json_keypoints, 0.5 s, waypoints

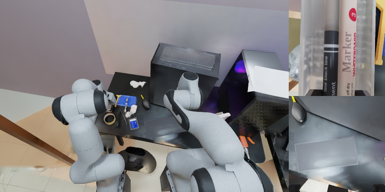R 330 -234 309, 1 2 -100, -2 -100 -2, 78. L 522 291 68, 0 0 -100, -14 -99 0, 31. Camera -157 12 1159, 56 -4 -83, -7 -100 -1
{"right": {"points": [329.5, -236.4, 428.6, 331.3, -185.2, 309.5, 329.4, -283.1, 307.7]}, "left": {"points": [521.7, 290.4, 187.8, 518.0, 265.3, 67.8, 525.1, 316.3, 67.9]}}

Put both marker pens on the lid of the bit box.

{"left": {"points": [523.8, 292.1, 174.5, 520.1, 268.8, 54.5, 526.6, 315.8, 54.5]}}
